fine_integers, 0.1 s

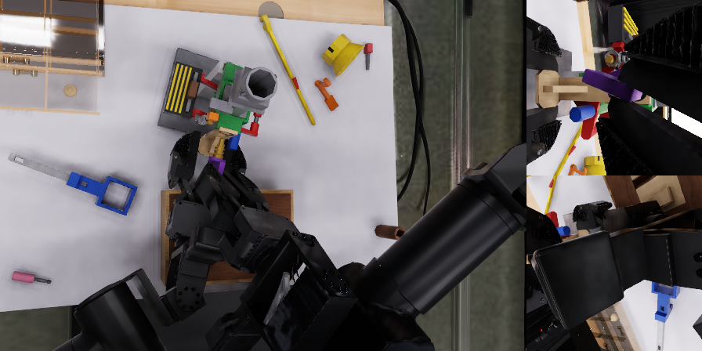R 315 57 231, 57 17 -80, 22 91 35, 9. L 374 45 119, 94 -23 -25, -24 -97 0, 40. Camera 292 202 876, 4 -30 -95, -1 -95 30
31522,5737,23115,4238,25057,3761,899,37414,4509,11938,23606,-2791,18213,3980

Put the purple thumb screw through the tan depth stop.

31603,5428,23143,4296,25087,3636,0,37391,4521,11920,23613,-2785,18220,0
